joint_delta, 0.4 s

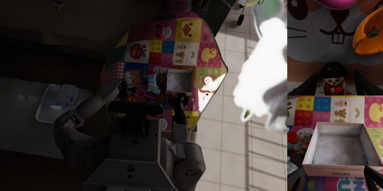R joints 31 -4 -2 126 -3 -27 -1, 446 -251 130, 93 -2 -37, -1 -100 3, 89. L joints 21 39 -48 -102 -48 47 87, 467 152 16, 0 1 -100, -100 -4 0, 56. Camera -18 -38 1322, 35 2 -94, 6 -100 0

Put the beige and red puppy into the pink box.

L499497503502504497493444
